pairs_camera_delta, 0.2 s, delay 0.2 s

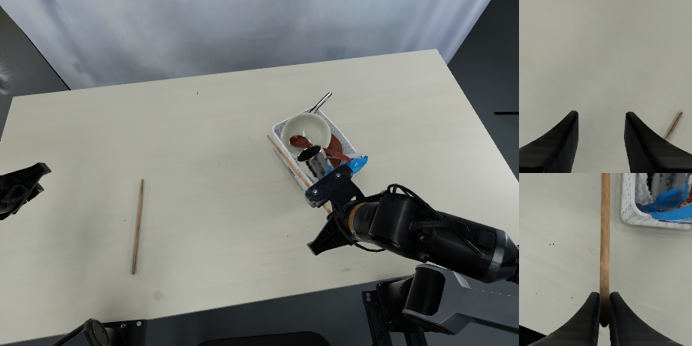R 146 89 568, -8 14 99, 83 -54 14, 6. L -450 38 582, -17 -1 99, 78 -61 13, 30. Camera 718, 0 -46 -89

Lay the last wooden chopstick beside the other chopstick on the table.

R: position x=-147 y=+31 z=+19 rotation rx=-3.4 ry=-3.9 rz=+15.0 grip=-6 | L: position x=+0 y=+0 z=+0 grip=+1
